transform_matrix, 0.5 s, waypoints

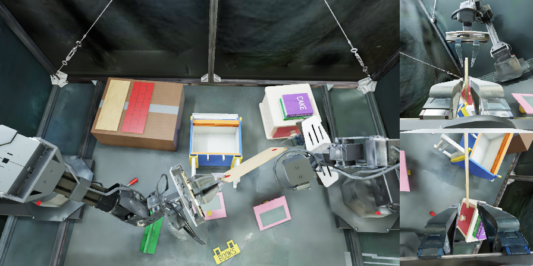R 74 -197 215, 33 41 -85, 77 40 49, 26. L -3 -35 199, 37 -91 20, -77 -42 -49, 4. Camera -154 8 792, 42 3 -91, 3 -100 -1
right matrix: -0.544 0.774 0.326 0.074 0.818 0.401 0.413 -0.197 0.189 0.491 -0.851 0.215; gripper: 0.026
left matrix: -0.527 -0.765 0.370 -0.003 -0.024 -0.422 -0.906 -0.035 0.849 -0.487 0.204 0.199; gripper: 0.004

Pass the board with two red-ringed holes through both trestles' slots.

right matrix: -0.539 0.776 0.329 0.079 0.823 0.400 0.405 -0.194 0.182 0.489 -0.853 0.203
left gripper: 0.000
